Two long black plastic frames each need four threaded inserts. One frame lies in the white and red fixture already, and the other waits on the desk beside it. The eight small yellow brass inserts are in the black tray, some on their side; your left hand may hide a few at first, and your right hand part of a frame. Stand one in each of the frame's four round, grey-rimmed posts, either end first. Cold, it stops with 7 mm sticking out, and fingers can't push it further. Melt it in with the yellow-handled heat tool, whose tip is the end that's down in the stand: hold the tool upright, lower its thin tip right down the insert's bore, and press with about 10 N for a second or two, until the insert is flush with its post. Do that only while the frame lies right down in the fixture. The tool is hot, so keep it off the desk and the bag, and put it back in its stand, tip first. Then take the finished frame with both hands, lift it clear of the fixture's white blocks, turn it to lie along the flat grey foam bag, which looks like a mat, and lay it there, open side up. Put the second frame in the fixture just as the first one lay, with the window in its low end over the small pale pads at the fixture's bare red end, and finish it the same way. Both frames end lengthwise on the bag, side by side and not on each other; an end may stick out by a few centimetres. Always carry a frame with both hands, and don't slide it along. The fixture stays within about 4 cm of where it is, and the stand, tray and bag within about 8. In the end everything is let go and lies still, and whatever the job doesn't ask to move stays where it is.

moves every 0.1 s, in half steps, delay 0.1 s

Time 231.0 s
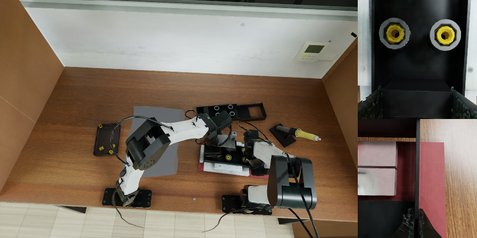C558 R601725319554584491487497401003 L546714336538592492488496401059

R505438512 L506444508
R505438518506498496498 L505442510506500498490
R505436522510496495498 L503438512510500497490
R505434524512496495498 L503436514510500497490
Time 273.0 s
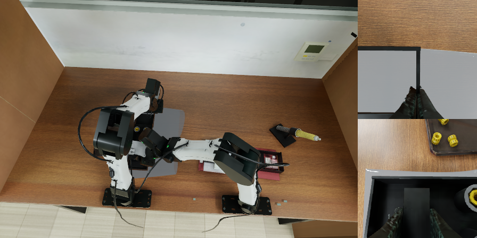C558 R455710330430571512507490599023 L473714398505587550600499492003

R503570482498494494490 L493574484488494501498
R505576474496492492490 L491586478484492501498
R505568472494492492490 L491576476484490501498
R507558472495492490490 L491568476484490499498
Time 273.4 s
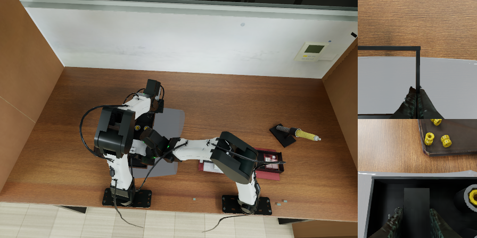C558 R455713332430570513508490599023 L474717399505586551600500490003

R507552472495492490490 L491560476484490499498
R507552472496492492490 L491558476484490501498
R507552472496492492523 L491558476484490501532
R507552472495492490523 L491558476484490501532
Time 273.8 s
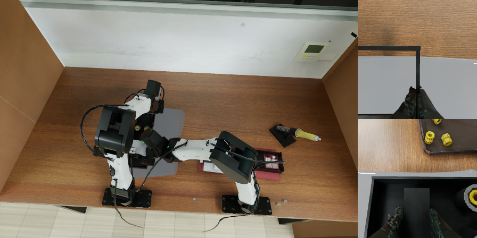C558 R455714331430570513509490599024 L474718399505586551600500490009

R505546474497490490519 L489552475484488499520
R505538480502490492500 L491542476488490499500
R505528484504490494500 L491524484492490498500
R499514488506492498500 L496510492496494498500
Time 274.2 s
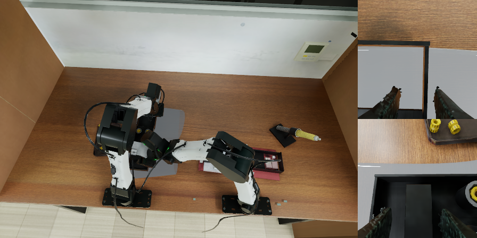C558 R456719330432572511509494599045 L473724397504588547600500492034

R496504492506492500500 L498502496
R498502496 L498502496
L500502496
hold
